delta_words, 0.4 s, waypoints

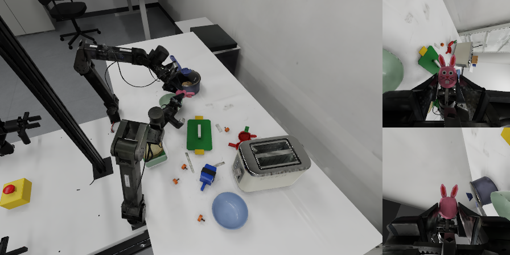R -50 620 693, 56 -16 81, -30 88 38, 44. L -58 604 720, 70 51 -50, 36 -86 -38, 52. Camera 798, 0 78 63, 100 0 0

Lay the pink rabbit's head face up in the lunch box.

R right 0 close 44 L right 1 down 1 near 1 tipaway 0 close 41
